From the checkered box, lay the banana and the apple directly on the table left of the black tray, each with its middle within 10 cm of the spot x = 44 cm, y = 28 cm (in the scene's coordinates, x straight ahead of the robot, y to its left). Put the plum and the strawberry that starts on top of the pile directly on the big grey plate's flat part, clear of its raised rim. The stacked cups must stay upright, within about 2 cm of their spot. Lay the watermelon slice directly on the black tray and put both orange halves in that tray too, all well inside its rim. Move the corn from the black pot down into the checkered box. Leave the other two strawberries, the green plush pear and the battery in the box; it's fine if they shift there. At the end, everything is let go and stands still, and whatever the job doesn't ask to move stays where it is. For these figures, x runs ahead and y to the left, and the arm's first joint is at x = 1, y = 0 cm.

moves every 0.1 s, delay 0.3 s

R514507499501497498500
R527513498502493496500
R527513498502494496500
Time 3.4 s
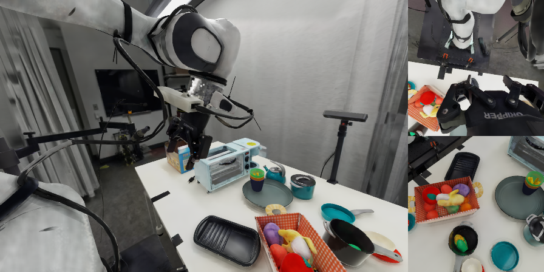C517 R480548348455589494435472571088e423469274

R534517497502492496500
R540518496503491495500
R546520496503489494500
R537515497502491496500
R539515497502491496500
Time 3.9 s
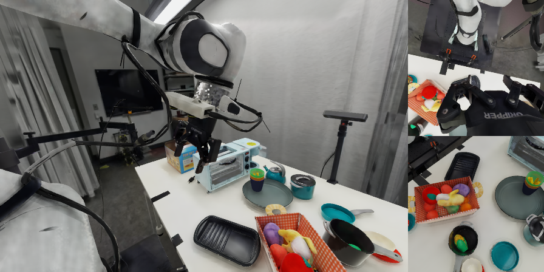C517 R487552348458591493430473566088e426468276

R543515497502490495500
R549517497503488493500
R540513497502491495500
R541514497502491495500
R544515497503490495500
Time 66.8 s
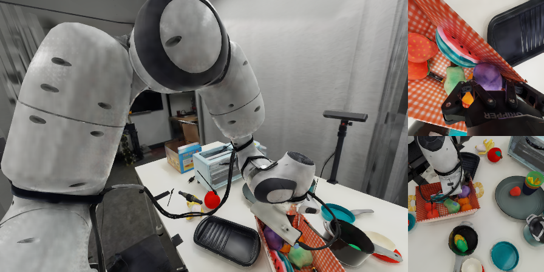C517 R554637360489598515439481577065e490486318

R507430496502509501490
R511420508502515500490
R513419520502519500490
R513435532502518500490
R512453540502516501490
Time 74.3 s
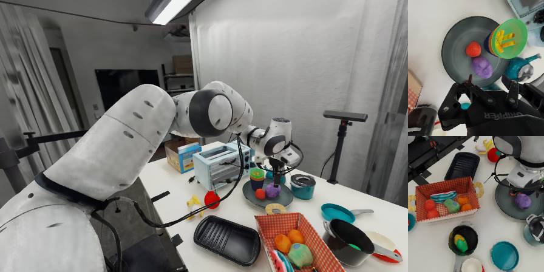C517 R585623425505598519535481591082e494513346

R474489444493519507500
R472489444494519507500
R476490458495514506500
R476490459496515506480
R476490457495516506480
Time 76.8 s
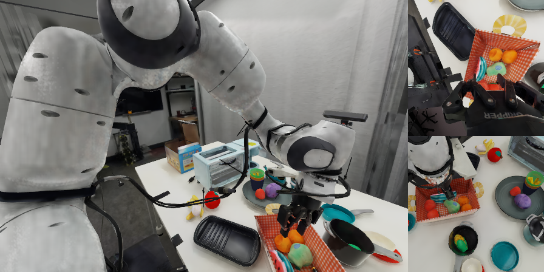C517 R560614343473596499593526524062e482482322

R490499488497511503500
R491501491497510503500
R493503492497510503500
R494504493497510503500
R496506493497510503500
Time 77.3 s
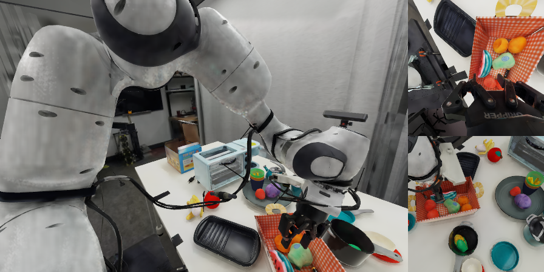C517 R558616335469595499594531514062e482482321

R497507493498510502500
R498506495498509502500
R499503496499507501500
R499501498499506501500
R500499499499505501500
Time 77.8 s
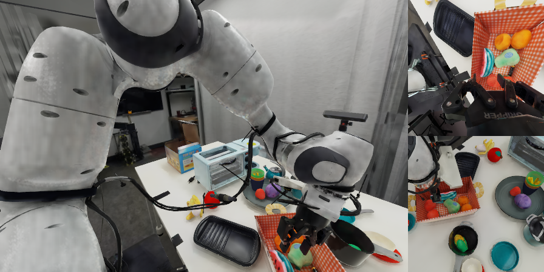C517 R556618333467594499594533507062e483482321

R500499499499505501500
R500499499499505501500
R500499499499504500500
hold
hold
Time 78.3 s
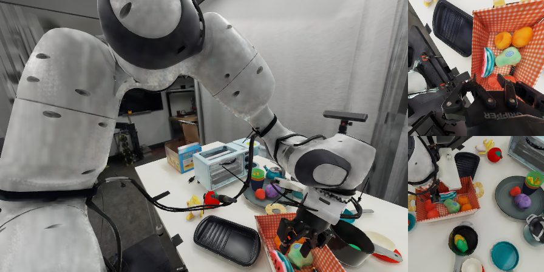C517 R556619333466594499594534504062e484483321

hold
R499515502500501500500
R499530504500502500500
R499529503
R502536502
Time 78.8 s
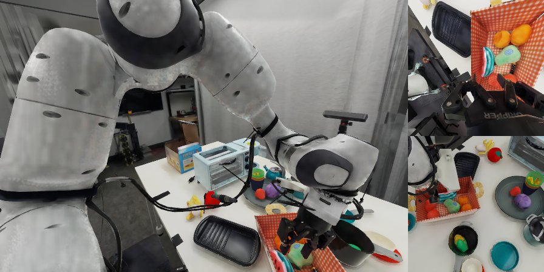C517 R556618332466594500594534501062e484483321

R504536502
R505535503500499498500
R506532502
R507524501501498498500
R508520500502498498500
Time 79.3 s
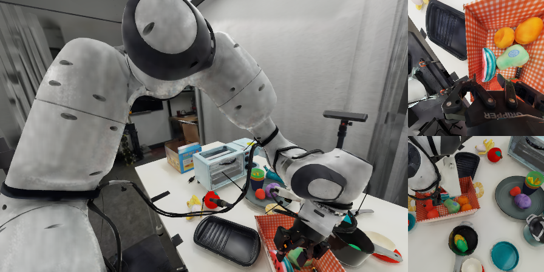C517 R554628333464593500593536497062e487488325

R508517500502497498500
R508516501503497498500
R507515501503497498500
R507515501502497498500
R507512501502497497500
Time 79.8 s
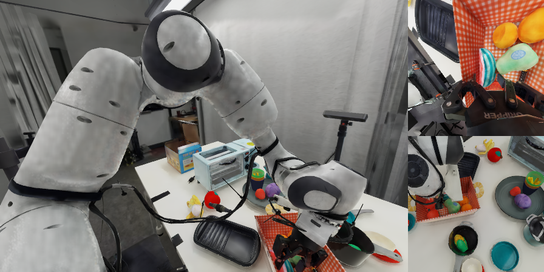C517 R554636333464593499593536495062e491492328

R506512501502497498500
R506512501502497498500
R505510501503497498500
R505508500503497498500
R505506500503497498500
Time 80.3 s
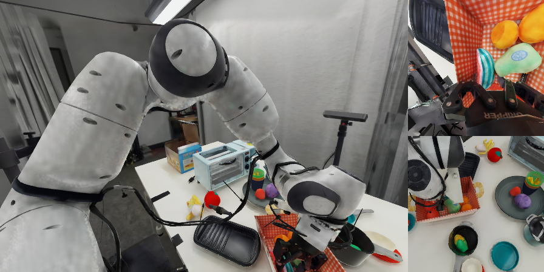C517 R554640334464593499593536495062e492494329

R505505500502497498500
R505505501502497498500
R505505501502497498500
R504504500502497498500
R503502500
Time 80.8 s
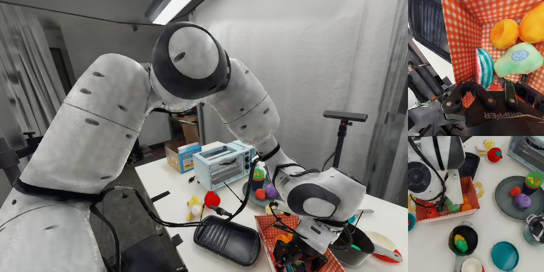C517 R554641334464593499593536496062e493495329

R502501500501499499460
R501500500500500500460
R500500500500500500460
R500500500500500500460
R500500500500500500460
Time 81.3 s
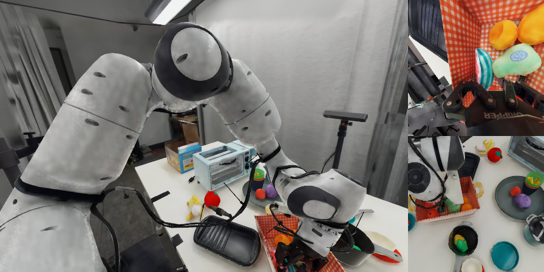C517 R555642334466594500594534499054e494495329

R500500500500500500460
R500500500500500500460
hold
hold
hold
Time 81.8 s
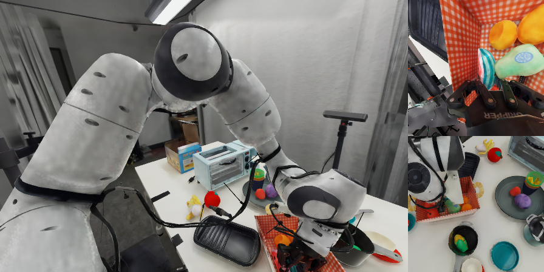C517 R555642334466594500594534499041e493495329

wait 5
R500485500
R500471500
R499449500500498500490
R496430499499496501490
R490422501499488501490
R483421503499482501490
R473433507498478501490
R463446509498475502490
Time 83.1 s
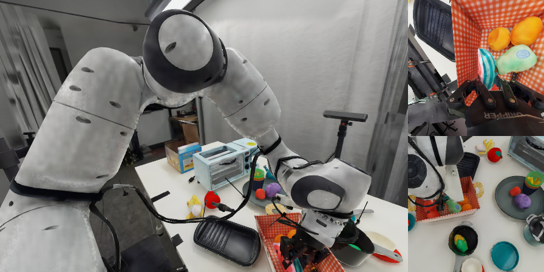C517 R558630334467594500594533504041e489490326

R453463512498474502490
R448475514498474502490
R455484508498481502490
R455491509498483501490
R456496510498483501490
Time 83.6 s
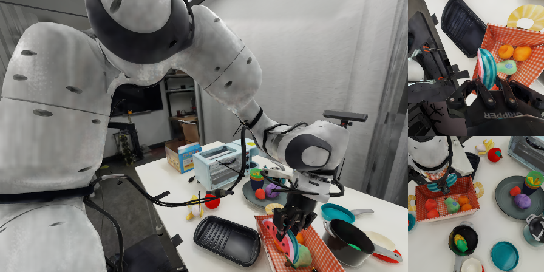C517 R551612342469595491589533531041e478480321

R455500512498482500490
R454504515499483499490
R454508516499483499490
R454510515499484499490
R466505507499488499490
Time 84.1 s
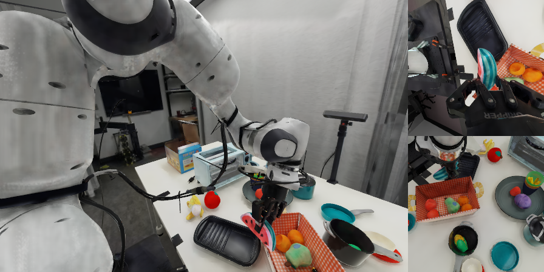C517 R538612349469594484581535546041e472476320

R469508506499487498490
R470512507499486498490
R466517510499484498490
R466525510499482499490
R469532508498480499490
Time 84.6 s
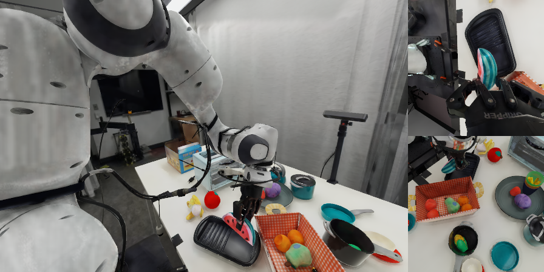C517 R525618357473594479572535560041e468476323

R476535504498481499490
R484536500497482498490
R491533496497485498490
R496528495497487499490
R498522494498489499490
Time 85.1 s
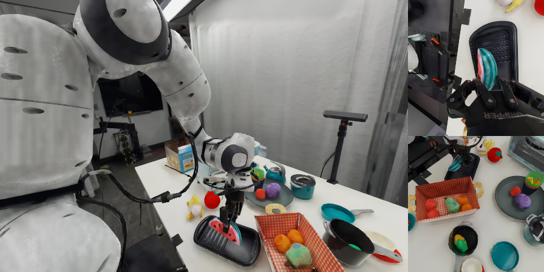C517 R514627363477594476559534573041e467477327

R500514494498491499490
R501510495498494499490
R501508495498496499490
R501508496498497499490
R501509496498497499490
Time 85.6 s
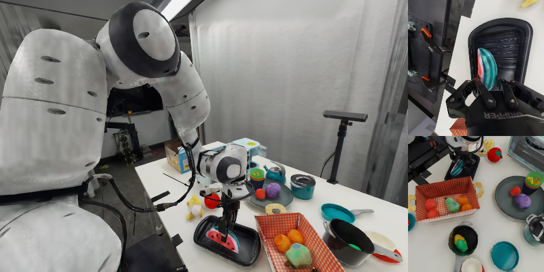C517 R512637363480594472550534580041e469482334

R501510497498497499490
R502510497498498499490
R502508497
R502505498
R501502498
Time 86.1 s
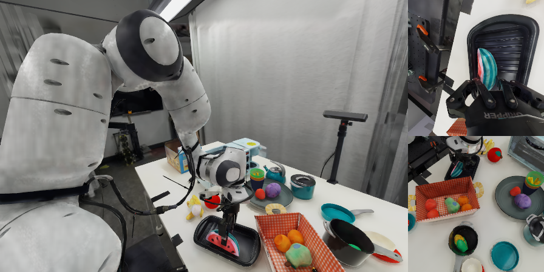C517 R512641362481594472549534580041e470483335

hold
R500499498
R500499498
R500499498
R500499498499499499519
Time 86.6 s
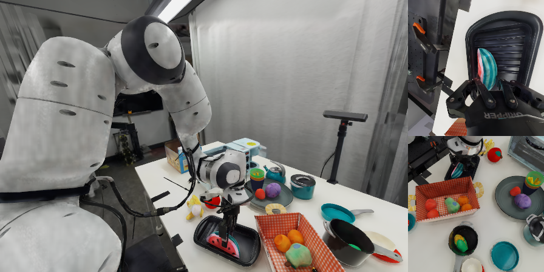C517 R512642362482594471549534580041e471485337

R500499498499499499519
R500499498499499499519
R500499498500500500512
hold
hold
hold
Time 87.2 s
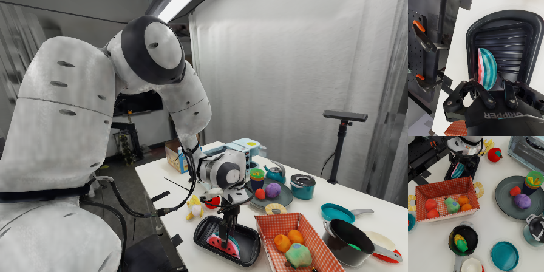C517 R512642362482594470547534581058e471485337

hold
hold
hold
hold
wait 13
R499488501
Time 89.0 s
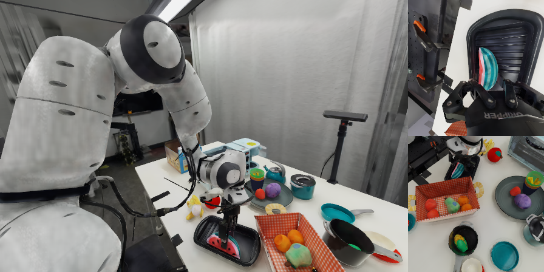C517 R512642362482594471548534581060e470484336

R500474501
R505457500505500496500
R509443497510500493500
R521439491514499491500
R532441487517499489500
R538454485515498490506
R542466483513497492506
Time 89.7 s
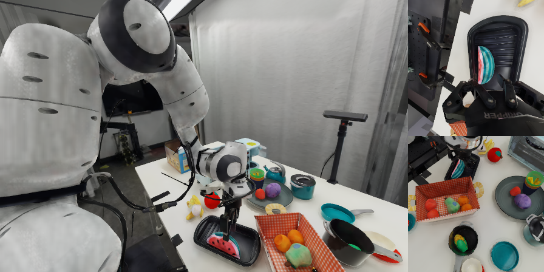C517 R517630363487597479551525582060e467478327

R540477485510497493505
R543485487509496494500
R544490489508496494500
R543492491508497495500
R546495492508497495500
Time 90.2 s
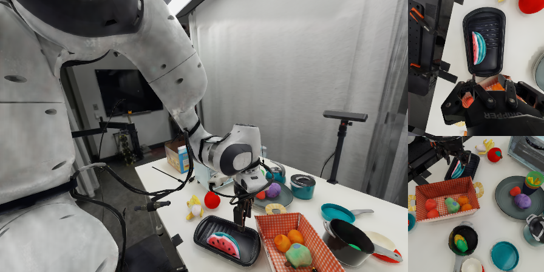C517 R532616358498600496554504584066e463470312

R547496494507497495500
R546499496506497495500
R540502497504497496500
R534510500504497496500
R528515503504496497500
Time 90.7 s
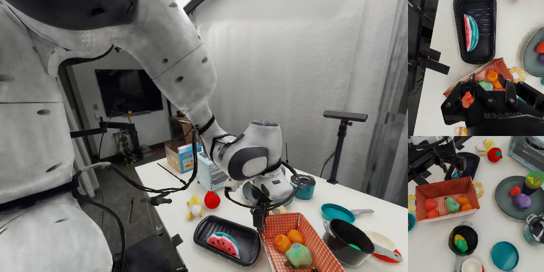C517 R544612354504600507554492584066e465470309

R524518505503496497500
R521519505502496497500
R519517505502497497500
R518516505502497497500
R518515505502497497500
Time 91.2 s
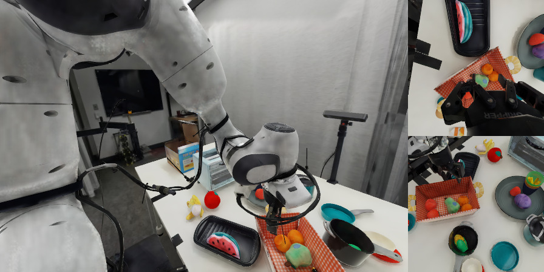C517 R553613352508599514554484583066e468472311

R518514505502497497500
R516513505502497498500
R514511505501497498500
R512510505500497499500
R510508506499497499500
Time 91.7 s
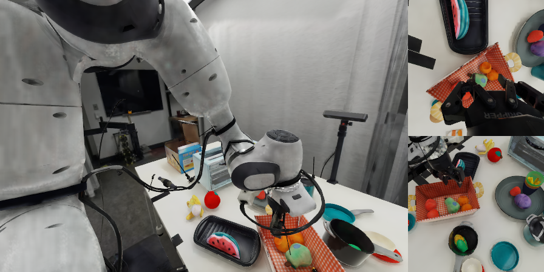C517 R556616352511598519553478582066e471473313

R509508506499497499500
R509508506499497499500
R509508505499497499500
R508507504
R506506503
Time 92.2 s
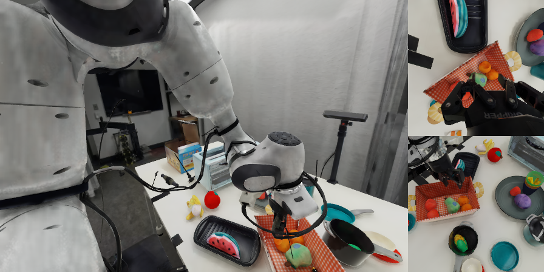C517 R557617352512597519553478582066e472474314

R504504501
hold
hold
R499497500
R498497500
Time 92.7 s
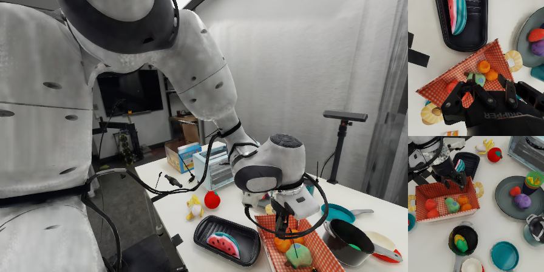C517 R559619354512598518551478583066e474476316

R498497500
R497497500
R497497500
R497497500
R497497500
R497497500
R497498500
R497499499
R497500499
R499515502
R502529505
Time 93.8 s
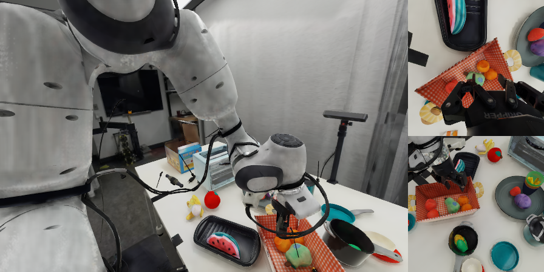C517 R560619354512597519551478583066e474476317

R504529504
R509539504
R513542505
R516542506
R516540507
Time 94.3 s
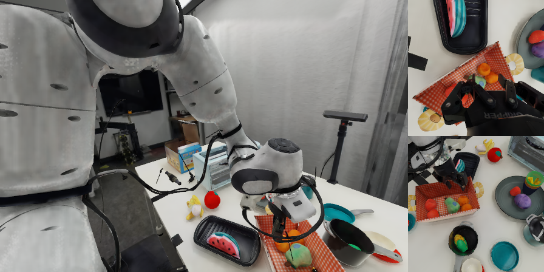C517 R558622355512597520551477583066e476477318

R515532505
R515528505
R514524505
R513522505
R512522504
